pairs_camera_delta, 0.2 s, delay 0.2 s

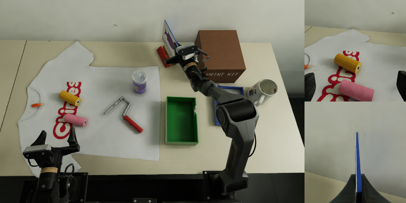R 108 -255 880, -36 -81 47, 93 -32 17, 5. L -340 112 699, -12 -79 60, 99 -13 2, 100. Camera 874, 3 -39 -92

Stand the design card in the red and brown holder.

R: position x=-4 y=+2 z=+4 rotation rx=-0.1 ry=+0.1 rz=-0.4 grip=-5 | L: position x=+0 y=+0 z=+0
